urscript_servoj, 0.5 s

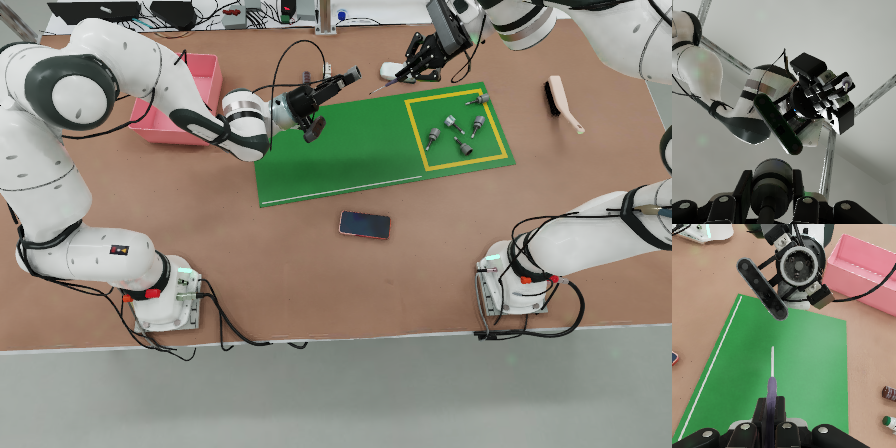R joints 25 -7 -3 -129 54 122 -121, 443 -177 336, -9 72 -69, 93 31 20, 10. L joints -7 32 -34 -125 -129 91 -49, 418 -41 365, 8 -86 51, 81 -24 -53, 32. Camera -174 26 1018, 31 -2 -95, -4 -100 1
servoj([0.4425, -0.1149, -0.0597, -2.2442, 0.9485, 2.1242, -2.1160]) # right
rq_move(227) # right
servoj([-0.1138, 0.5565, -0.6008, -2.1739, -2.2445, 1.5929, -0.8558]) # left
rq_move(162) # left

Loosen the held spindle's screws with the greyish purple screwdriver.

servoj([0.4248, 0.1049, -0.1000, -2.1502, 1.0245, 1.9878, -2.3120]) # right
rq_move(254) # right
servoj([-0.1684, 0.5311, -0.5513, -2.1779, -2.2774, 1.5654, -0.3281]) # left
rq_move(254) # left
